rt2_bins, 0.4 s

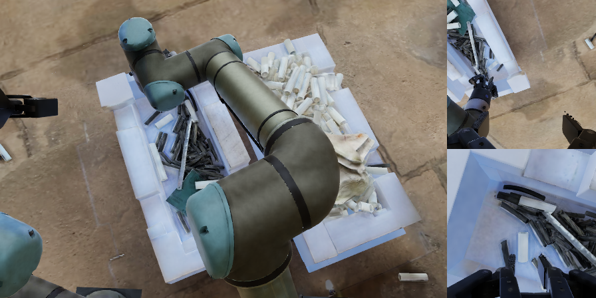R 573 194 119, -1 0 -100, -76 -65 1, 30. L 371 344 496, 50 1 -87, 1 100 2, 88. Camera 77 -6 1075, 36 1 -93, 4 -100 0

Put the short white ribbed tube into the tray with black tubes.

0 129 128 149 128 128 128 166 128 128 128 128 128 128 0
